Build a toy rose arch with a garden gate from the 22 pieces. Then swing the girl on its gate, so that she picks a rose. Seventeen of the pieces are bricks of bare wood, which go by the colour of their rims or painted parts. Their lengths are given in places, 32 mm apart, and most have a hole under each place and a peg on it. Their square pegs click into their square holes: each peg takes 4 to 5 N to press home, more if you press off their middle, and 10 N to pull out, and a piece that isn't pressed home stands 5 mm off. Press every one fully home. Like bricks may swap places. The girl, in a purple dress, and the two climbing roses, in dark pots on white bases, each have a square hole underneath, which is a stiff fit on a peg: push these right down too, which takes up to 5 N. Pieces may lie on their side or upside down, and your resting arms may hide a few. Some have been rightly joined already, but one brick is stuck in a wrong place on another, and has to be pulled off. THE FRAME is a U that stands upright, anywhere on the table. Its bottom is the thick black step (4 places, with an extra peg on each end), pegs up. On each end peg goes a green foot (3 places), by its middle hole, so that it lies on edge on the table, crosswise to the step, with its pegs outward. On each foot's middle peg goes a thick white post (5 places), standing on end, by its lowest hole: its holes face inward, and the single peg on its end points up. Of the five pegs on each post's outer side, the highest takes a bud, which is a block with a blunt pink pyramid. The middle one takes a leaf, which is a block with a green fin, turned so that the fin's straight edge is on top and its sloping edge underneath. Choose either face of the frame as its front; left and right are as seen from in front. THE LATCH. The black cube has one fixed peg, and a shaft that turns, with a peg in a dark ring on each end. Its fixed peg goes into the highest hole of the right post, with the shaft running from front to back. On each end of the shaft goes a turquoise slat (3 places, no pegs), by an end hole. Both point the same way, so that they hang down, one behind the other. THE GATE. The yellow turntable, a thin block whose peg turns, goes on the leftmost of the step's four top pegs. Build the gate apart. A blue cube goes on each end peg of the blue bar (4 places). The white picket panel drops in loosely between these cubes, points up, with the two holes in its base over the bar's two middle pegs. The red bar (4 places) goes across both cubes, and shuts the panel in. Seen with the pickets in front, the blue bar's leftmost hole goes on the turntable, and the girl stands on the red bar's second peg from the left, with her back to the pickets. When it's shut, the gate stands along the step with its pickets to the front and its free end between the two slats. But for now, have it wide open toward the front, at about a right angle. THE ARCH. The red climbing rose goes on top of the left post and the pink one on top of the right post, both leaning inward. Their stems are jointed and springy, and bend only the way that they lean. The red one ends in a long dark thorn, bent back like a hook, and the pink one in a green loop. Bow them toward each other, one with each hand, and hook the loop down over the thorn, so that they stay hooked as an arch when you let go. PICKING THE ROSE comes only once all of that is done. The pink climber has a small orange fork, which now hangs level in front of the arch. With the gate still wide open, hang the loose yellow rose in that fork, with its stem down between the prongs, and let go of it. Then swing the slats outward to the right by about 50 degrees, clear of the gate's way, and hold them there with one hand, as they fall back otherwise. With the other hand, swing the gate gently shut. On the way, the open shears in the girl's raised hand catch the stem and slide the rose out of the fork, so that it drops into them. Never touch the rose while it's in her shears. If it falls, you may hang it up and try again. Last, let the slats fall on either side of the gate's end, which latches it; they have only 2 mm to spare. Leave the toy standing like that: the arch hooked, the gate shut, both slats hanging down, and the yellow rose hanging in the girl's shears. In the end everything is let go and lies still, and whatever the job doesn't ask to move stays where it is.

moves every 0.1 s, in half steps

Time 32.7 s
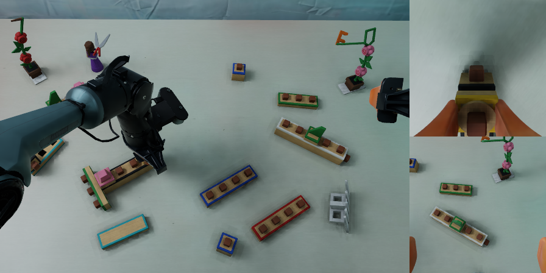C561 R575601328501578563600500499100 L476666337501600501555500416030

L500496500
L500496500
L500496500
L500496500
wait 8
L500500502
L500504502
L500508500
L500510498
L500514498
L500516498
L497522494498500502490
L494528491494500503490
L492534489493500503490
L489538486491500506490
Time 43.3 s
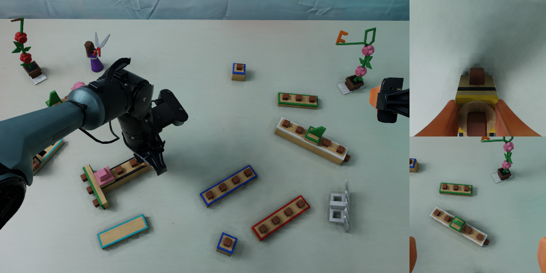C561 R575601328501578563600500499100 L476668337501600501554500416032

R453538509483500519500 L500502498500500502524
R445546512480500522500 L500502498500500500519
R436556508474500523490 L500484502
R430562505470500524490 L503470504
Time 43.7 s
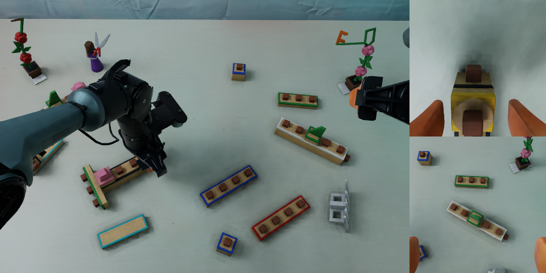C561 R567606330493582556600509499093 L476668336501600500556499417053

R431560501472500522495 L501462506504506501500
R430560495470502522489 L503442507506506499500
R427562491469504520489 L504426509508504499500
R429560489469504518495 L502420510508504499500
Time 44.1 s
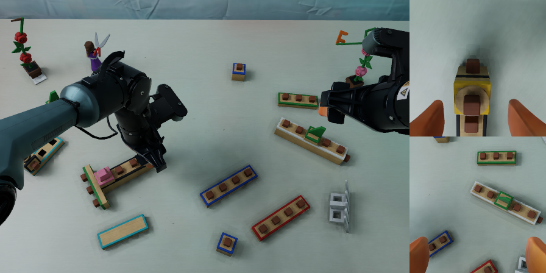C561 R556615330484588544598519496080 L476661336502600501556499417053

R430562483466504517490 L496414503515504495500
R428562477466504515490 L491412494521506492500
R430562473466504513495 L486412490524506489500
R431562468463506511489 L478420480526506489500
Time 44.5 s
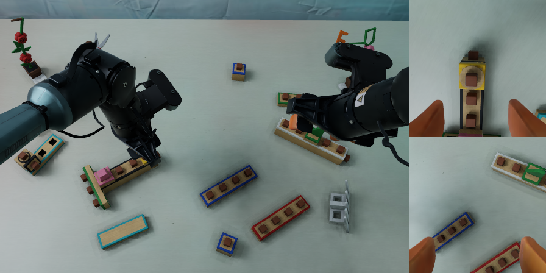C561 R546623328479593531596525491068 L475648334508599510556504417053

R432564464463506509489 L472426471527506491500
R436562461465506507495 L474430470528504489500
R436562455464506505494 L472434469530506488500
R438562451464508501494 L469440465532506488500
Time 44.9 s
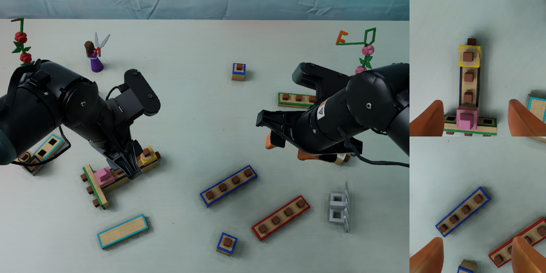C561 R535632322476596516595526484056 L471637327515596522557510419053

R442560450464508501500 L469446465533506490500
R447560445465508498500 L469454463533506490500
R448560439465508497500 L466460462535506489500
R452558440466508494500 L468466461535506489500
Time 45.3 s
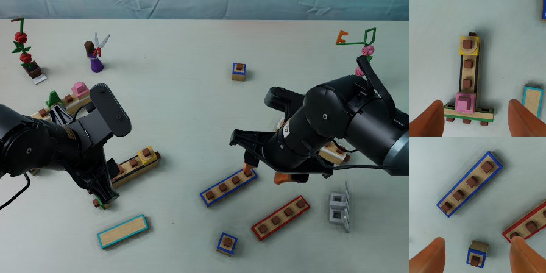C561 R527641315478597501595522477054 L465631318522591536558517421053

R455560437466510492500 L480472479525506493500
R459560433468510490500 L491480498516506499500
R461558432470510490500 L498484509511506502500
R467558435471510489500 L498486511511506502500
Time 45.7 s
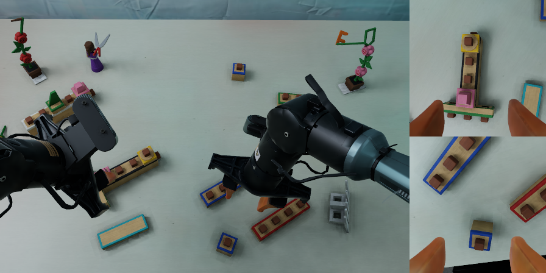C561 R520650305482598487595513470054 L463630316525588540559519422053

R473554442475510488500 L498486511509506502500
R478548447480508490500 L498486511509506502500
R484534460484508491500 L500486510509504502500
R490530467486506492500 L500486508509504502500
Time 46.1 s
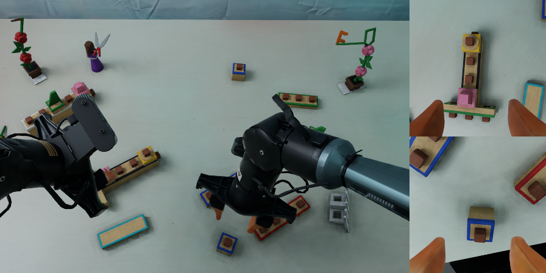C561 R517657298487597479594506466054 L463630316525588541559520421053

R493530473489504494500 L500486508509504502500
R495530474491504496500 L500486510509504502500
R496528476491504496500 L500486510509504502500
R496522480491504496500 L500486510509504502500
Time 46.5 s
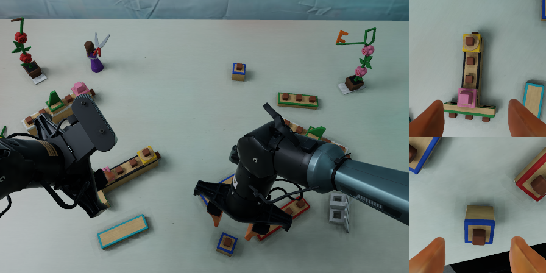C561 R516660296488597477594504465054 L463630316525588541559520421053

R497522482493502497500 L500486510509504502500
R497522484493502497500 L500486508508504500500
R499524484493502497500 L500486510508504500500
R499524484493502497500 L501488508506504501500
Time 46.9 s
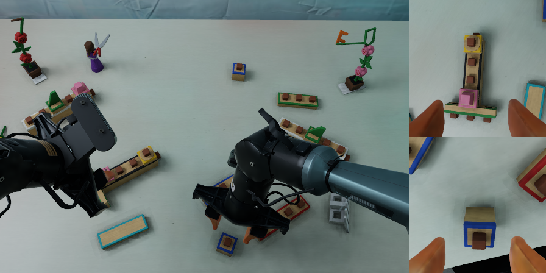C561 R516663296488597477593503464054 L463629316525588541559521422053

R499518486495502497500 L501490506507504503500
R500512488 L501490506507504503500
R500510488495502497500 L500490508507504503500
R502508487493500497500 L501490506506504501500
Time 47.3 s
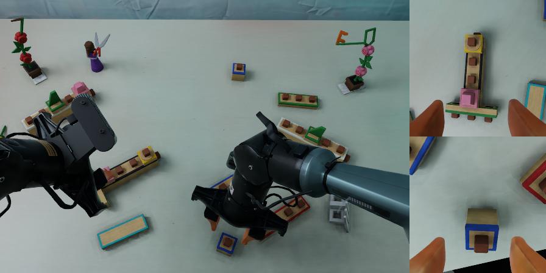C561 R515664295488597477593504464054 L463629316524588542558521421053

R502508487493500497500 L501490506506504501500
R502508487493500497500 L501490506504504501500
R502508487493502497500 L499490506504504501500
R502508487493502497500 L501490506506504501500
R502508487493500497500 L501490506504504501500
R502508487493500497500 L501490506504504501500
R502508487493500497500 L501490506504504501500
R502508487495500497500 L501490506504504501500
R502508487495500497500 L501490506504504501500
R502506489 L501490506504504501500
R500506492 L501490506504504501500
R500506492 L501490504
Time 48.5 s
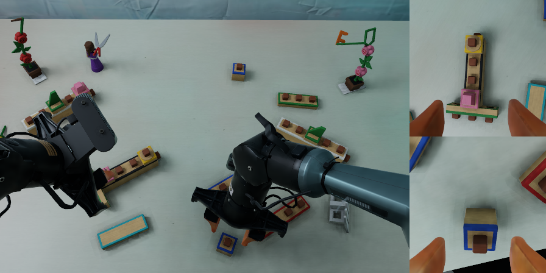C561 R515664295488597477593503464054 L463629316524587542557522421053

R501504494 L501490504
R501502494 L501492504
R501502496 L501494504
R501502496 L501494504
R501502494 L500494502
R501502494 L500494502
R501502494 L501494504
R501502494 L501494504
R501502494 L500494502
R500518488 L500494502
R499530484496502499500 L501494504
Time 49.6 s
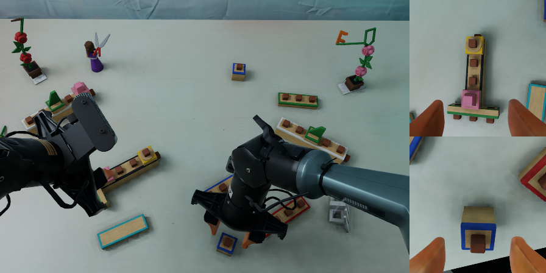C561 R516666293489596475593501464054 L463629316525587542557522421053

R498528488 L501494504
R497524494 L500494502
R495520497 L500494502
R496516499 L501494504
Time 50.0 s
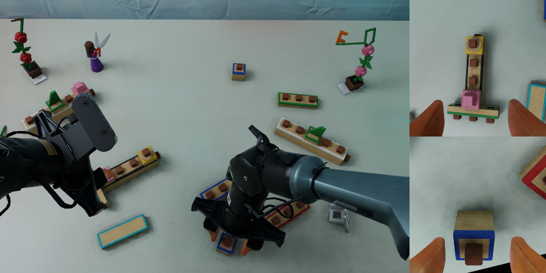C561 R515670292489596474593501463054 L463629316525587542557522421053

R496516499 L501494504
R496516499 L500494502
R495516497 L500494502
R498512498 L501494504
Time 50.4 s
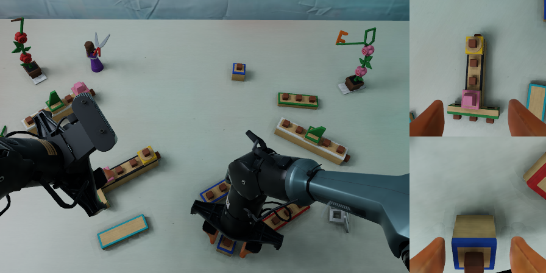C561 R515672291489596474593501463054 L463629316525587542557522421053

R498510500 L501494504
R498508500 L500494502
R496510501 L500494502
R498510500 L500494502
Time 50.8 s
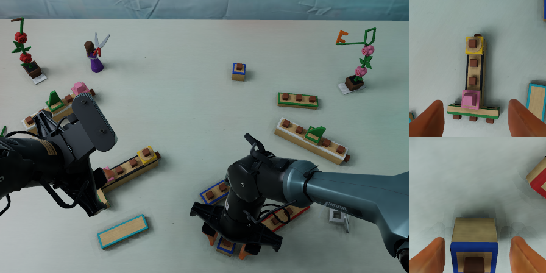C561 R515674291489596474593501463054 L463629316525587542557522421053

R498506500502498500483 L501494504
R498504500502498500483 L501494504
R498502502500498500493 L500494502
L500496502
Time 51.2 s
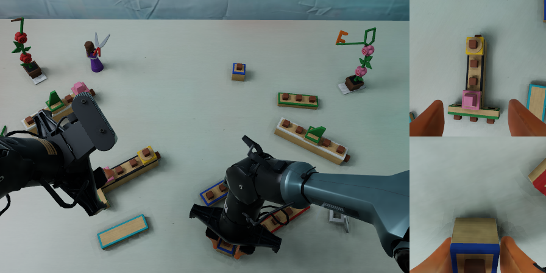C561 R515674290489596474593500463038 L463629317525587542557522421053

L500496502
R499500504 L500496502
R499498504502500502462 L500496502
R499498504502500502462 L500496502
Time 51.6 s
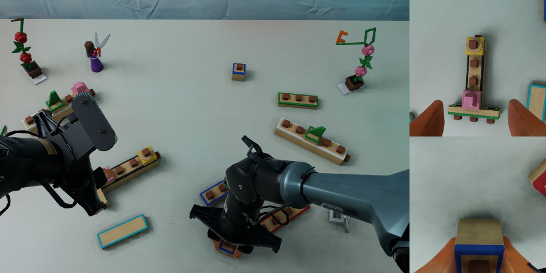C561 R515674290490596474593500464031 L463629317525587542557522421053

R499498504502500502470 L500496502
R499498504502500502470
R499498504502500502470
R499498504
R499498504
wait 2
R500480502
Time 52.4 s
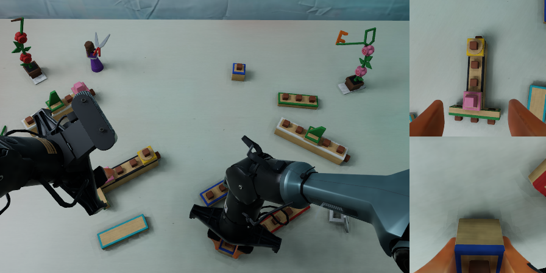C561 R515674290489596474593501464031 L463628317525587543557523421053

R500462500
R494438509500506500490
R489420518500514498490
R483426538500526498490
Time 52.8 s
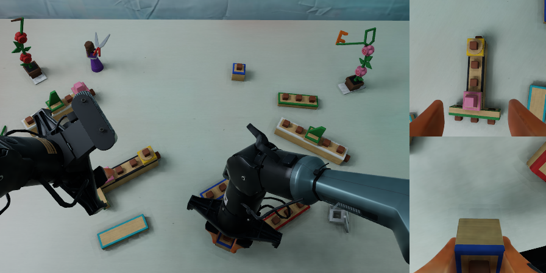C561 R513665292487596475591502459031 L463628317525587543557523421053

R481440550502536498490
R480456557502542498490
R481466559502544498490
R481478561500544498490
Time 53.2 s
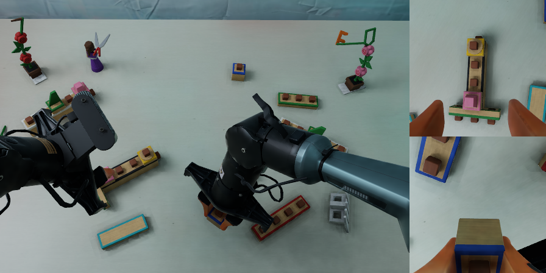C561 R509658302481596481580504439031 L463628317525587543557523421053

R483488560497546496490
R485500560497544496490
R488504555497540496490
R492506542498530498490
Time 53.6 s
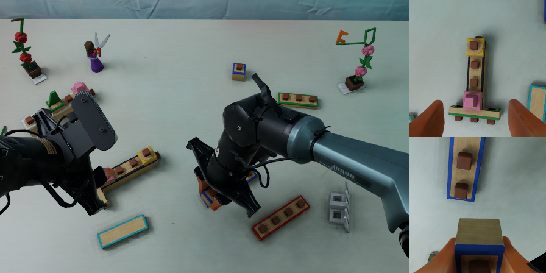C561 R507657311478596484563502422031 L463628317525587543557523421053

R492514534500522498490
R493520528500516498490
R494522523500514500490
R496520521500512500490
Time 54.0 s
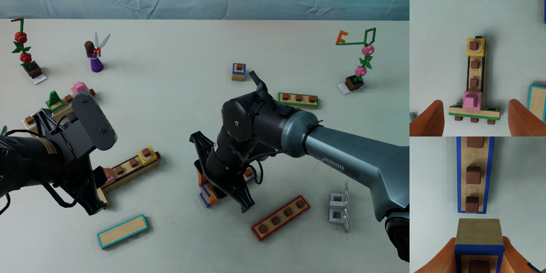C561 R507660315477596486556502417031 L463628317525587543557523421053

R495512515500508500490
R498514509
R497518505
R497520505
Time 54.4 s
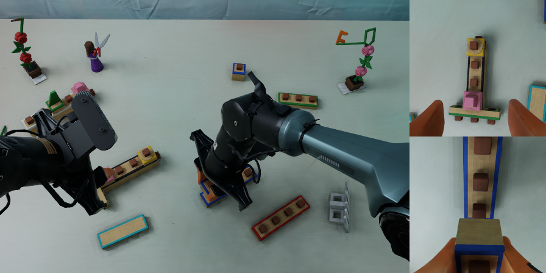C561 R506662316477596488555503416031 L463628317525587543557523421053

R498522502
R500516498
R500512498
R500508498
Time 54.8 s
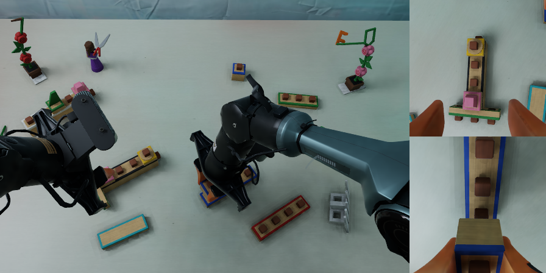C561 R506664316477596488554503416031 L463628317525587543557523421053

R500506498
R500506498
R500506498
R499506496
R500506498
R500506498
R500504498
R500504498
R500504498
R500504498
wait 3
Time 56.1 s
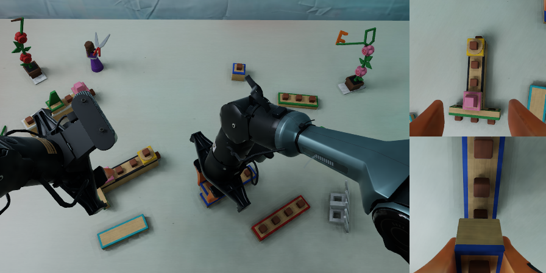C561 R506664316477596487554502416031 L463628317525587543557523421053

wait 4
R502506500
R502514500
R502514500
R500512500
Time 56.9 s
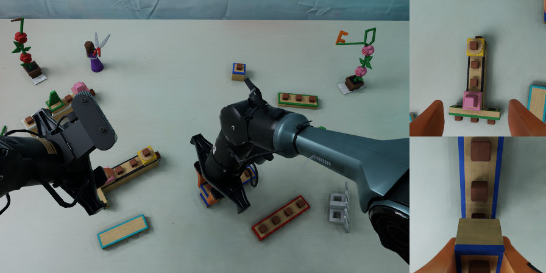C561 R506666316477596487554501416031 L463628317525587543557523421053

R500508500
R500508500
R498508498
R495508497
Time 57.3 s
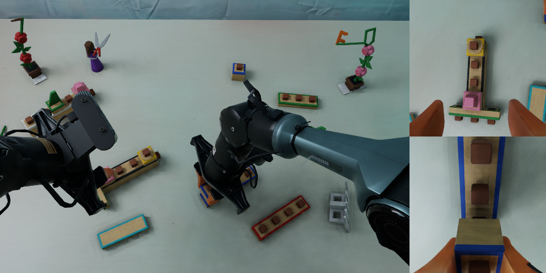C561 R506667316477596487553501415031 L463628317525587543557523421053

R499506496
R501504496
R504502497
R504500501
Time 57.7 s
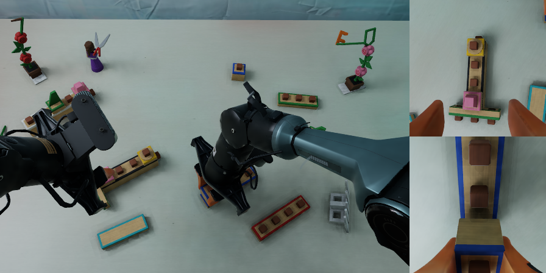C561 R507668316477596487553501416031 L463628317525587543557523421053

R503500504
R499500506
R497500505
R493500503
